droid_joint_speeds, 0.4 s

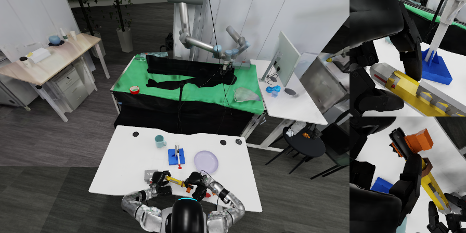R joints -31 -55 51 -10 -24 -13 20, 215 -65 104, -29 7 -95, 33 94 -3, 46, tips -11 56 132, -11 113 131, -48 45 62. L joints -31 54 -81 -1 -11 7 56, 279 92 78, 26 -52 -81, -87 24 -43, 27, tips 5 -72 131, 6 -103 130, -40 -46 63. Camera -86 56 1163, 66 2 -75, 5 -100 2

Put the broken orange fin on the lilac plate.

[-0.01, 0.15, -0.05, 0.06, -0.04, -0.07, 0.11, 0.57, 0.000, 0.000, 0.000, 0.000, 0.000, 0.000, 0.000, 0.000, 0.000, 0.00, 0.00, 0.00, 0.00, 0.00, 0.00, 0.00, 1.00, 0.000, 0.000, 0.000, 0.000, 0.000, 0.000, 0.000, 0.000, 0.000]
